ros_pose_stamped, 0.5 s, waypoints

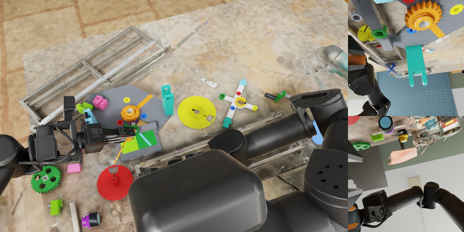R 245 47 154, 12 99 8, 21 -11 97, 40. L 369 48 227, -2 -94 -34, -15 -33 93, 14. Camera 12 44 877, 48 -18 -86, -35 -94 0
right_pose: {position: {x: 0.2453, y: 0.0473, z: 0.1541}, orientation: {x: -0.113, y: -0.668, z: -0.735, w: 0.037}}
right_gripper: {position: 0.0403}
left_pose: {position: {x: 0.3689, y: 0.0483, z: 0.2267}, orientation: {x: 0.816, y: -0.068, z: 0.038, w: 0.573}}
left_gripper: {position: 0.0140}

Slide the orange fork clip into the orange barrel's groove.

right_pose: {position: {x: 0.2452, y: 0.0473, z: 0.1541}, orientation: {x: -0.113, y: -0.668, z: -0.735, w: 0.038}}
right_gripper: {position: 0.0396}
left_pose: {position: {x: 0.3209, y: 0.0747, z: 0.1917}, orientation: {x: 0.778, y: 0.022, z: -0.021, w: 0.628}}
left_gripper: {position: 0.0000}
